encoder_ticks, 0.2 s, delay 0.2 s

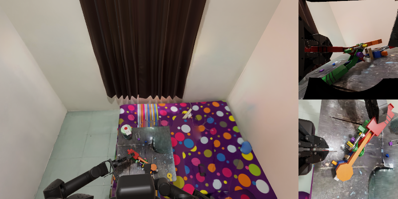R joints -6 -38 53 -134 -89 30 -83, 268 -56 57, 45 10 -89, 10 -99 -6, 8. L joints -26 56 -68 -98 -67 -3 23, 419 58 100, 52 -84 -16, 18 30 -94, 16. Camera -40 -46 1335, 65 -2 -76, 0 -100 2
1979,1610,2650,519,1035,2395,1106,8,1753,2685,1279,928,1288,2013,2306,16

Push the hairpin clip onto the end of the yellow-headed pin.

1982,1599,2468,438,745,2281,1046,0,1753,2685,1279,928,1288,2013,2306,0
